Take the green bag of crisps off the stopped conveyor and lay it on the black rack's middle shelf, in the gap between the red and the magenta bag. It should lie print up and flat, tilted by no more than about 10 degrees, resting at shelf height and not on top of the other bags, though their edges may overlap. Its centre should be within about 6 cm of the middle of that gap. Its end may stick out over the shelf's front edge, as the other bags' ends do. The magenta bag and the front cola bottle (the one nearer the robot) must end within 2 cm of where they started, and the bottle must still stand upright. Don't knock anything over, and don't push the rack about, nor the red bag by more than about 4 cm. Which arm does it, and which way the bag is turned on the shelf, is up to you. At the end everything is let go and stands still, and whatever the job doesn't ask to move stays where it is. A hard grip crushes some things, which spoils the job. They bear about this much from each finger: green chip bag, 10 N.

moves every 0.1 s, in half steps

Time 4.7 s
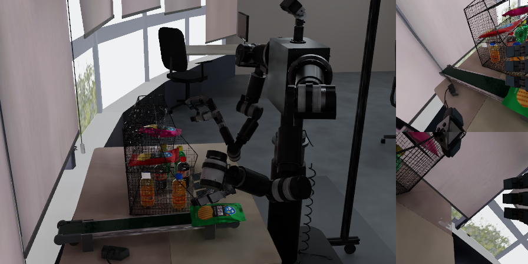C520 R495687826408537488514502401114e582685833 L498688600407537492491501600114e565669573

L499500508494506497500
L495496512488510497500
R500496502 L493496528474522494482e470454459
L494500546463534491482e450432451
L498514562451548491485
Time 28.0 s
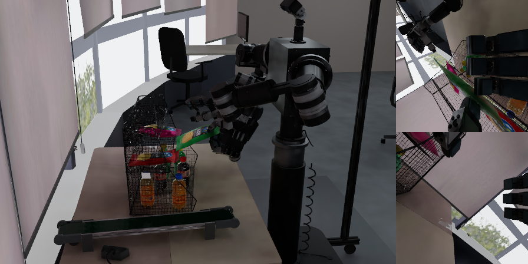C520 R495687826408537488514502401114e582685833 L512674715439501579513599509000e531627654

L425504567
L414506556
L411512532
L412522516e504518496
L419532507e509532495
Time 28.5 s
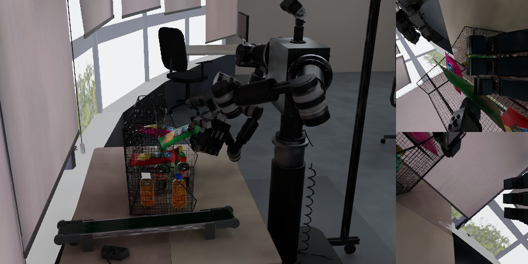C520 R495687826408537488514502401114e582685833 L490678726439500579513599510000e533626658

L428538501
L446546499
L464550501502500498500
L474544502503500490500e508526497
L480536500503500484500e508520501
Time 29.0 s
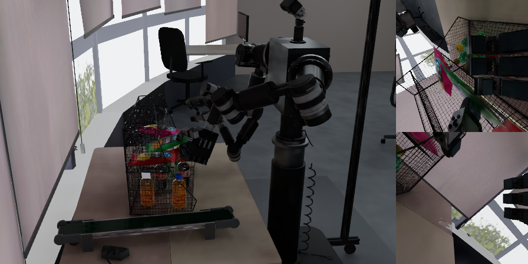C520 R495687826408537488514502401114e582685833 L479689727439502579518598511000e535630658

L488526497503498486500
L492514499501500490500
L496506502
hold
hold
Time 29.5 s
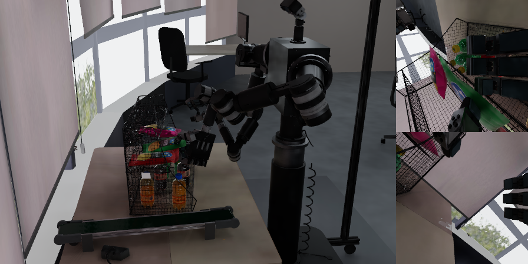C520 R495687826408537488514502401114e582685833 L477693726439506579524596512000e535631657

hold
hold
L498504500505500494512
L496508500507500489512
L494510499510500483506
L494510499512498479500
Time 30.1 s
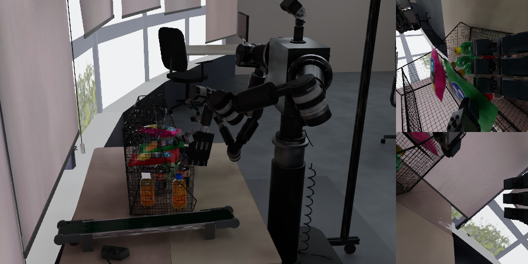C520 R495687826408537488514502401114e582685833 L477695727440507579533593517015e533630656

L496502496512498477514
L500494496512498479513e491506485
L499490494512496479521e493504489
L499492492510498477517
L511484491508498481522
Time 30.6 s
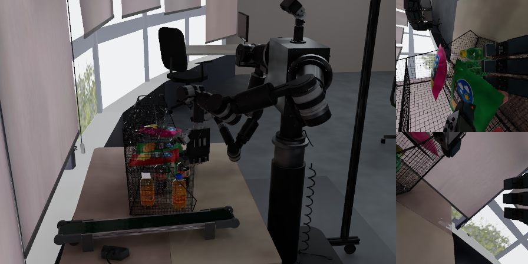C520 R495687826408537488514502401114e582685833 L477693726440511580550583526048e531630653

L523476492507496487516
L547480488505498492507
L568484486
L582476477e513554473
L590466462e513552471
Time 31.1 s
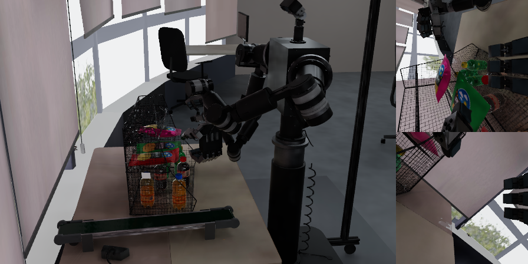C520 R495687826408537488514502401114e582685833 L493685721439511579554578530067e530637646

L574462457
L558462459
L537468473
L520482482
L509492491
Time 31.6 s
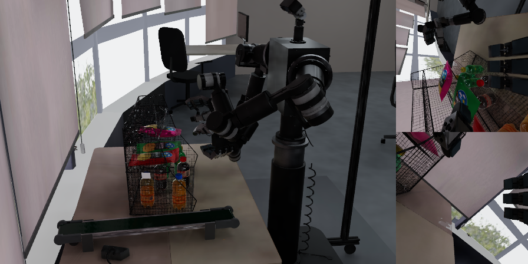C520 R495687826408537488514502401114e582685833 L504677713440512579554578530067e531642641

hold
hold
hold
hold
hold
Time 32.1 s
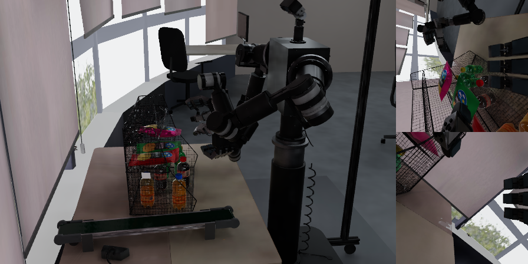C520 R495687826408537488514502401114e582685833 L505677713440512579554578530067e531642641

hold
hold
hold
hold
hold
